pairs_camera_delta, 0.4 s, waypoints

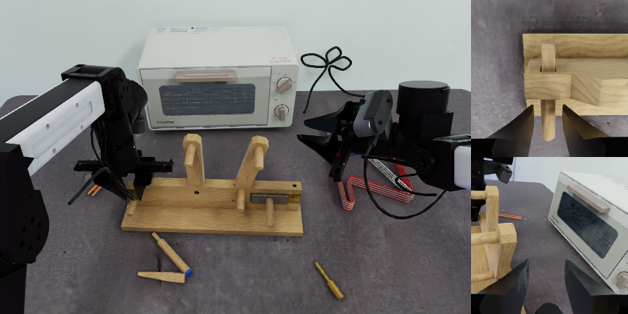R 123 -44 631, -84 -15 53, 45 -74 50, 32. L -198 73 703, 1 73 68, 100 1 -3, 26. Camera 606, 0 -73 -69

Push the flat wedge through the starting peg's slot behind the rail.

R: position x=+0 y=+0 z=+0 grip=+1 | L: position x=+9 y=+21 z=-67 rotation rx=-0.8 ry=-18.0 rz=-16.8 grip=-1
